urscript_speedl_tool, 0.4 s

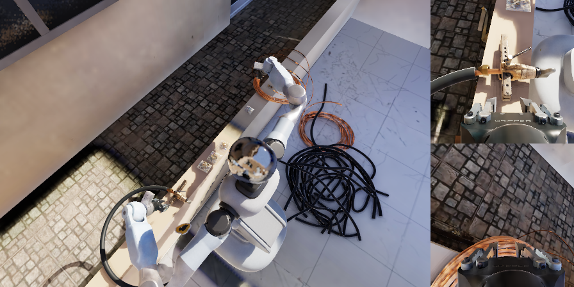R 321 1261 1253, -11 84 53, 19 -51 84, 29. L -282 1291 282, 30 89 33, 86 -10 -50, 41. Camera 1385, 0 89 46, 100 0 0

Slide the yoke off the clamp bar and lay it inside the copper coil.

speedl(in_tool([0.527, -0.104, -0.044, -0.04, 0.81, -0.05]), a=5) # right
rq_move(181) # right
speedl(in_tool([0.000, 0.000, 0.000, 0.00, 0.00, 0.00]), a=5) # left
rq_move(152) # left
